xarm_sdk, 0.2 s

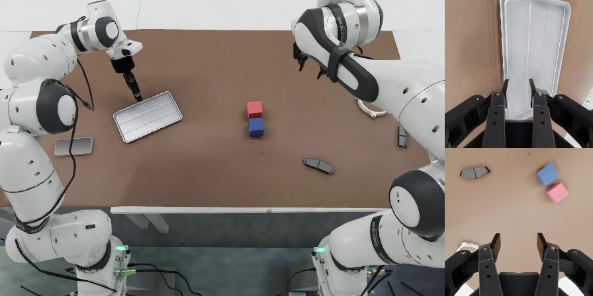R 479 -277 296, 0 0 -100, 52 85 0, 56. L 554 315 52, -47 -23 -85, -75 -40 52, 30. Camera -154 -19 1092, 43 1 -90, 0 -100 -1
right.set_servo_cartesian([479.4, -276.8, 296.0, -179.9, -0.2, 148.5])
right.set_gripper_position(542)
left.set_servo_cartesian([553.6, 315.4, 52.3, 148.6, 0.7, -62.3])
left.set_gripper_position(293)

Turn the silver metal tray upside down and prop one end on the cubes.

right.set_servo_cartesian([479.2, -277.0, 296.1, -179.8, -0.2, 148.6])
right.set_gripper_position(544)
left.set_servo_cartesian([555.6, 313.7, 53.2, 147.7, 0.5, -62.7])
left.set_gripper_position(287)
